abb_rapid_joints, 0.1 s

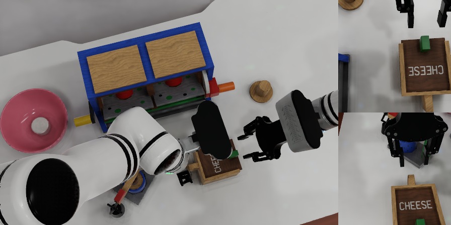R joints 85 87 -69 76 -98 -61 12, 306 -146 103, 5 59 -80, 100 -6 1, 36. L joints -100 -97 10 -71 56 -28 27, 310 -10 92, 3 -19 -98, -100 1 -3, 37. Camera 179 64 947, 28 -9 -96, -30 -95 0
T_ROB_R: MoveAbsJ [84.5,87.4,-68.6,76.0,-97.7,-60.6,12.3], vmax, fine, tool0;
T_ROB_R: g_MoveTo 36.1;
T_ROB_L: MoveAbsJ [-99.8,-97.4,10.0,-71.4,55.7,-28.2,27.5], vmax, fine, tool0;
T_ROB_L: g_MoveTo 37.0;

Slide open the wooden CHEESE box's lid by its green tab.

T_ROB_R: MoveAbsJ [86.0,88.9,-69.4,74.7,-99.5,-60.5,14.7], vmax, fine, tool0;
T_ROB_R: g_MoveTo 35.7;
T_ROB_L: MoveAbsJ [-98.9,-100.6,7.9,-65.9,54.3,-33.2,30.7], vmax, fine, tool0;
T_ROB_L: g_MoveTo 36.0;
